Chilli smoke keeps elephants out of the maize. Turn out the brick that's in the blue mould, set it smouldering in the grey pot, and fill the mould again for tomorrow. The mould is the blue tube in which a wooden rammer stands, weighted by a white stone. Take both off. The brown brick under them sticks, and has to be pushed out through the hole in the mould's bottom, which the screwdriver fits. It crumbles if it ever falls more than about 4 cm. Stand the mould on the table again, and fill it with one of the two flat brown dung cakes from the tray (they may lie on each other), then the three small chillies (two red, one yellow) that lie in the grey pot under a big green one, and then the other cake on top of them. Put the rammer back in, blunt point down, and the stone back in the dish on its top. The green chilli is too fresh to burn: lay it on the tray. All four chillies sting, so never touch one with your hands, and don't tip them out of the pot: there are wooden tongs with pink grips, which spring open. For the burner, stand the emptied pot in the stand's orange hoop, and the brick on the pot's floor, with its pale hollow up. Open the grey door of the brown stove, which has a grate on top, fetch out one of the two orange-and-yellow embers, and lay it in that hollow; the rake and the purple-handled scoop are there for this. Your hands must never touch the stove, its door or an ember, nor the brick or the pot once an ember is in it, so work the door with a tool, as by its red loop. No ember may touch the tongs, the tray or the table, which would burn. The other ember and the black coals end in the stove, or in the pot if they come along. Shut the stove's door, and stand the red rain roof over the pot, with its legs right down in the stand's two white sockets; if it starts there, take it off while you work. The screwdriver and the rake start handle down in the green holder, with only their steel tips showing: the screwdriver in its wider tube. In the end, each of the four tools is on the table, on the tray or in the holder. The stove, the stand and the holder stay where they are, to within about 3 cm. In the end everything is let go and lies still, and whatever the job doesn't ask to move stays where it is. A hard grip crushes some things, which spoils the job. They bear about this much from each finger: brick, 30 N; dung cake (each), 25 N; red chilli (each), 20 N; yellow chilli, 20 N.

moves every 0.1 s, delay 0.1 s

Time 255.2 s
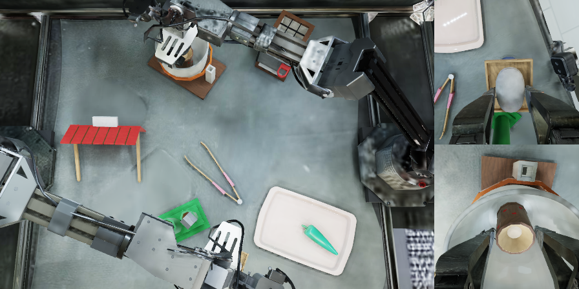C579 R486696348491599505545500589045 L510679228523597490462500408035

R500502497
R500501498
hold
hold
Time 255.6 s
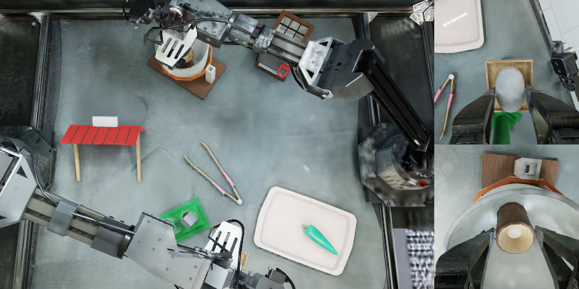C579 R486697347492600505545500589045 L510679228523597490462500407035

hold
hold
R499500499500500500514 L500499499500500500514
R499500499500500500510 L500499499500500500514
R499500499499500500506 L500501500500500500509
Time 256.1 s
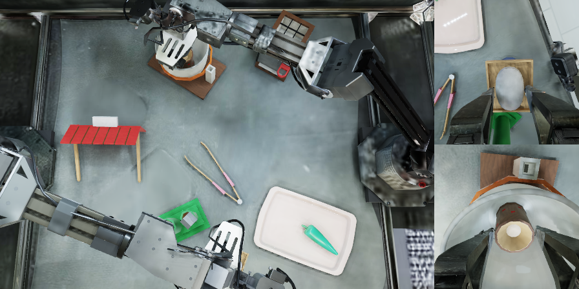C579 R486697348492600505546499589052 L510679228524597490462500407046

R498500497
R498500497
R498501498
R498500498
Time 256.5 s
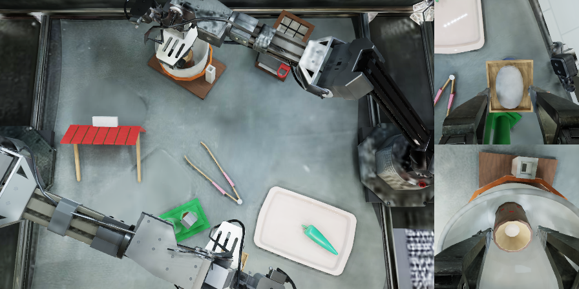C579 R486697348492600505546499589052 L510679228524597490462500407047

R498500498
R499491499501500501500 L497494501
R499483498 L494486502
R500471498502500504500 L489478504
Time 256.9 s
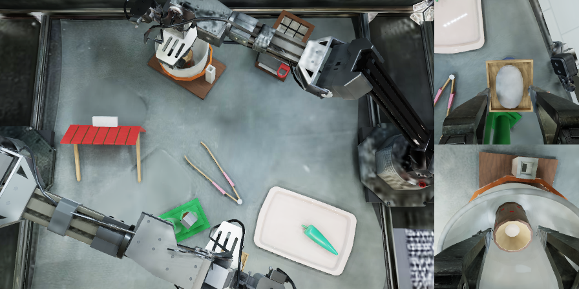C579 R486696347492600504546500589052 L510679228523597490462500407047

R500462499503500506500 L485470506
R502454496505499509500 L482457507500499498500
R505451495505498511500 L480451508501498498500
R507456484505495514500 L483441507502497497500
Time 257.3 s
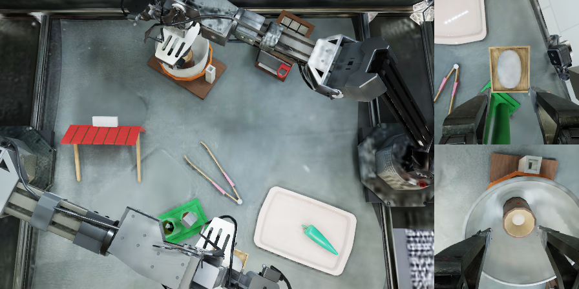C579 R486688344486599506544501590053 L506670230523597491463500407047

R508461475504492516500 L488431506502496496500
R508469459503488518500 L484432507504494495500
R509474448502485519500 L478440511506491494500
R510478443501484519481 L467455520508487492500
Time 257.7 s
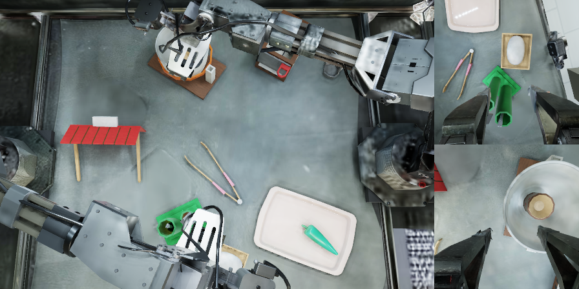C579 R487677329464593504528507596053 L500649235526597499473507404047

R510480442501483519481 L458468528510484490500
R511483442501483519489 L450482535512482490500
R511485442500484519500 L446491539514481490500
R511486442500484519500 L444497541514481491500
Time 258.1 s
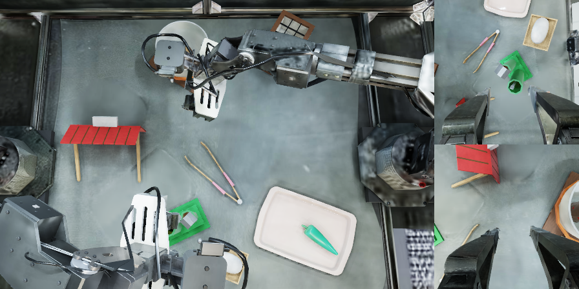C579 R490672308447584494505511599035 L486641244534593516495519402047

R510487442500484519500 L444500542515482492500
R511488442500484518500 L446504542515481492500
R510488442499485518500 L447507542516480492500
R510489442498485518500 L453517538516480492500
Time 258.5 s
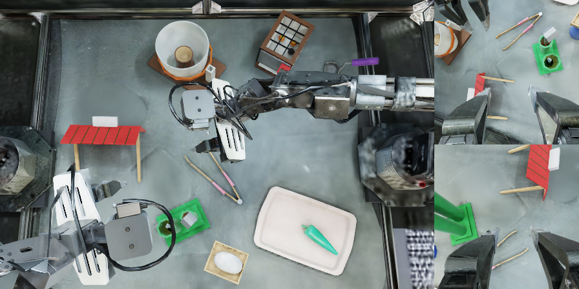C579 R492666284431569479478508597035 L467641258536585539524532408047

R510491442498485517500 L458526534516480492500
R510491442498485517500 L474520521512488495500
R509491442497485516500 L488509510508496499500
R507496465497492509500 L497503504504500500500
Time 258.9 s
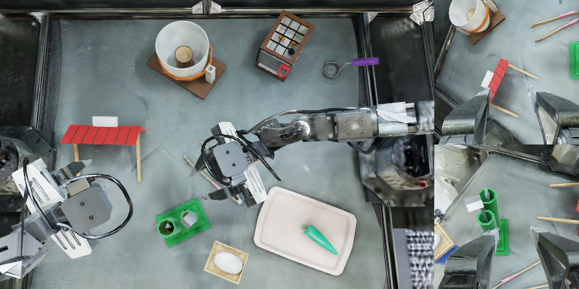C579 R496661257424550459452499588035 L454647268533575557545541421047

R504500489497499503500 L499502502503500501500
R501503506 L499502502503500501500
R501505509 L499502502503500501500
R501504509 L499502501
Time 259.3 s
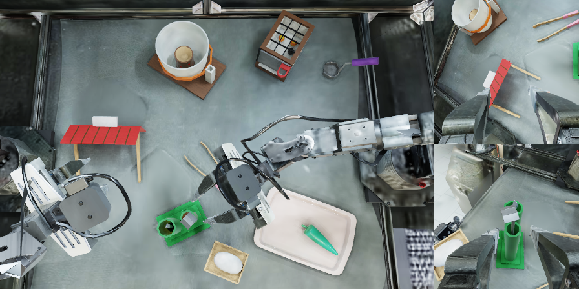C579 R497659252423545455450500586035 L454647269532575558545542421047

R502506509 L500502500
R501504508 L500502499
R500502506
R500501503
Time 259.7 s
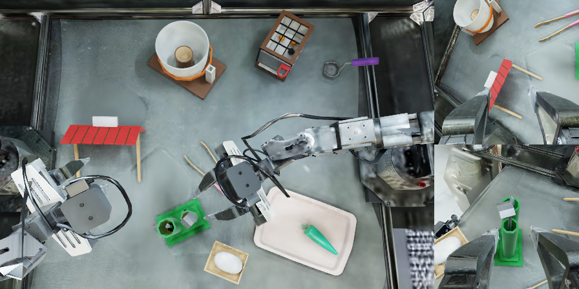C579 R497661254423546456451500587035 L454647269532574559545543422047

hold
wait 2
R498500499500492500500
R496502497500483500500
R492502497500480500500
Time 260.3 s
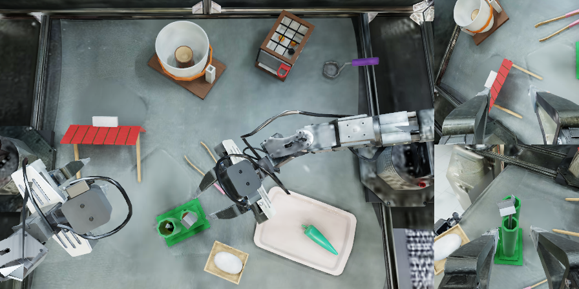C579 R497661254426547452446500584035 L454648268532574559545543422047

R490503496500481500500
R489504493500485500500
R488504490500488500500
R487505490500493500500
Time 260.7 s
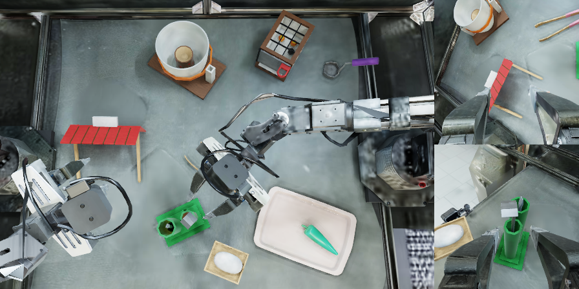C579 R495663252438547437428500570035 L454648269532574559545543422047

R486507489500497501500
R486508487
R486507484
R489503486
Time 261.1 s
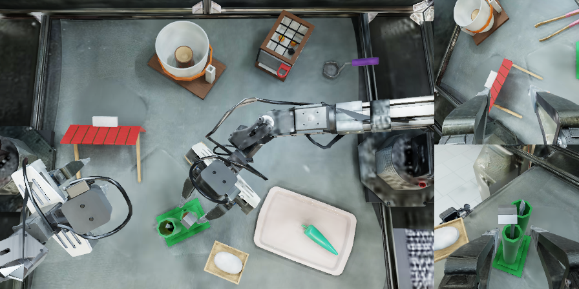C579 R492666250440548436427500568035 L454648269532574559545543422047

R493499492
R495498495
R496498495
R496498496499500500465
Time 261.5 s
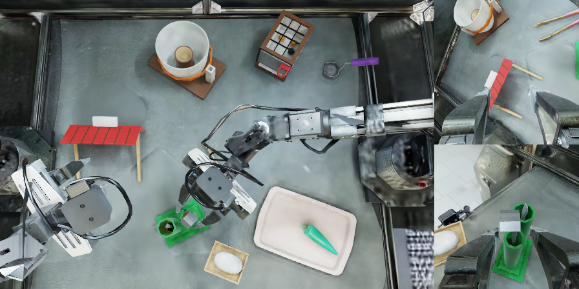C579 R491667248440547436427500568035 L454648268532574559545543422047

R496497495499499501465
R497498496499499500479
R499500497
hold
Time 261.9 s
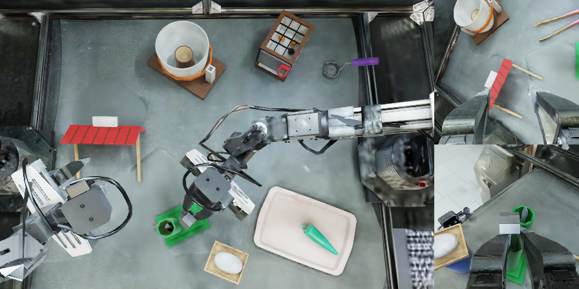C579 R490666248440547435427500568005 L454648268532574559545543422047

hold
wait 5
R500490499 L503495493504510495500
R500480499 L507490486508521491500
R500468500 L508485479510528488500
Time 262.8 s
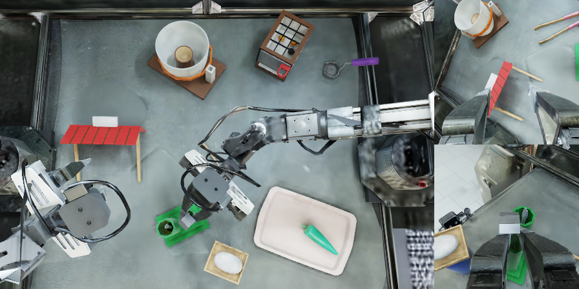C579 R489666248440547435427501568005 L455647267538571559541544420047

R501457500 L508484478510530488500
R501448500501500503496 L509484480511530488500
R501443500501500504496 L509483480511529487500
R501440502501500504496 L509483480511529487500
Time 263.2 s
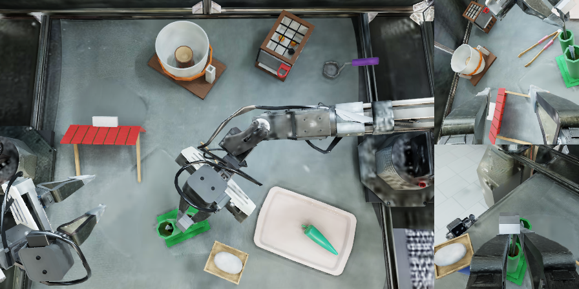C579 R489653247442548435427502568005 L458641259570555546516551416047

R501439502501500504496 L509483479511529487500
R502440503501500504496 L509484479512529487500
R502441503501500504496 L508484478512530487500
R503448502504498506496 L508485477512530488500
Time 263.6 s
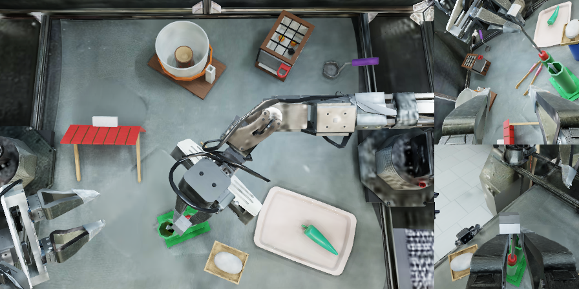C579 R489638246442548434426502567005 L461636252588539527498560420047

R504457501508496508496 L508485477511529488500
R507473500513491512496 L505490485507519492500
R508482501517489516496 L503496496504508496500
R509491501520487519496 L502500501
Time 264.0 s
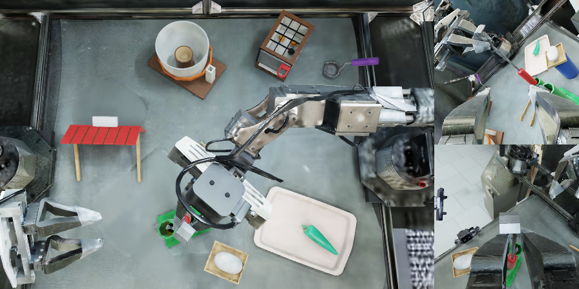C579 R491627245444550434421489560005 L463631245596526502483569430047

R510495498522485520496 L501502502
R511499496522484519496 L501501503
R512504496522484518496 L501502503
R512506498522485517496 L501500502
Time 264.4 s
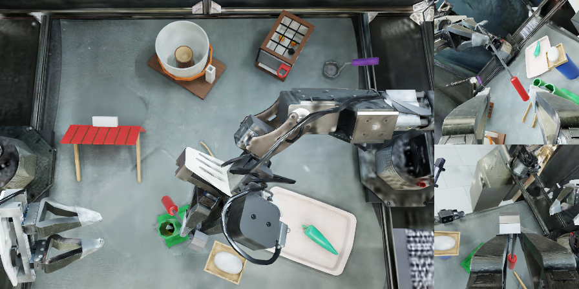C579 R494626243444553436417456535005 L463631245597526501482570431047

R512505498522485517496 L501501502
R512506497522485517496
R511507497522485518496
R512507497522485518496
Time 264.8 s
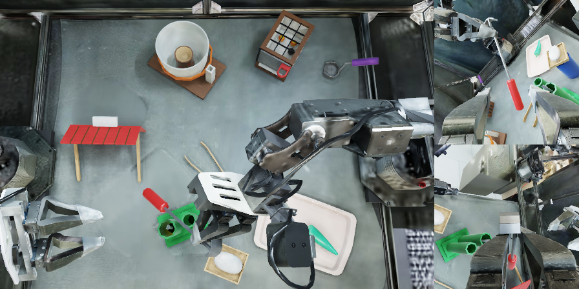C579 R498628241445558440426432502005 L463631245597526502483571431047

R511508497522485517496
R511507497522485517496
R511507497522485517496
R511507498522485517496
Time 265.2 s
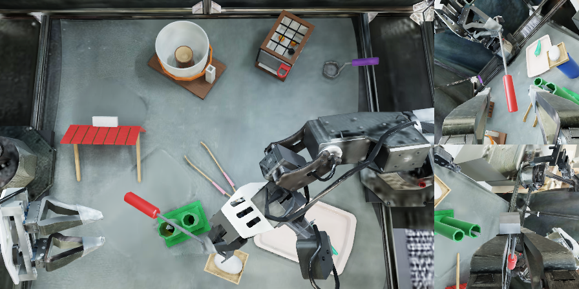C579 R502631238444561445450421464005 L463631245597526502483571431047

R511508498522485517496
R511508498522485518496
R510509498522484518496
R507506500514491511496
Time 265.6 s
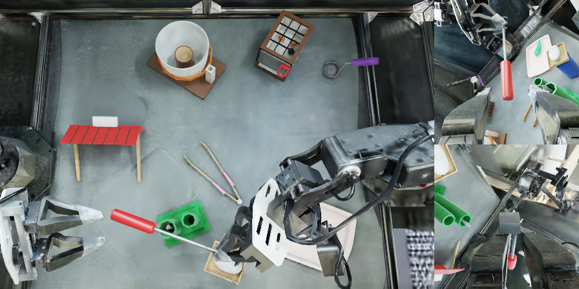C579 R505633235441562449479427435005 L463631245597526502483571431047

R503504503506497505496
R501503505
R501502505
R500502505
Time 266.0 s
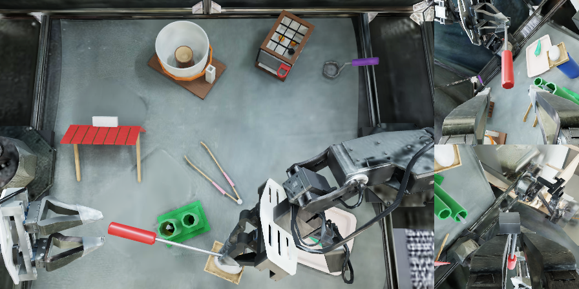C579 R506633234440562450484429431005 L463631245597526502483571431047

R500502505
R500502505
R500501505
R499501504
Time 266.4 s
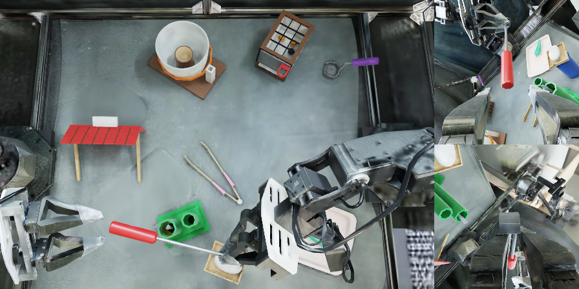C579 R507634235440562450484429431005 L463631245597526502483571431047

R499500503
hold
hold
hold
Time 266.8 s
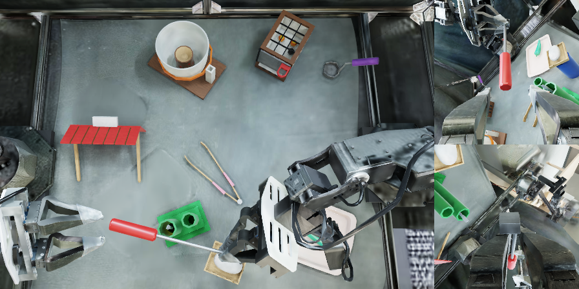C579 R506634236439562450484429431005 L463631245597526502483571431047

hold
L504499499500500501500
L509497498501499502500
L512495497
L514493496499499501500
L515494497
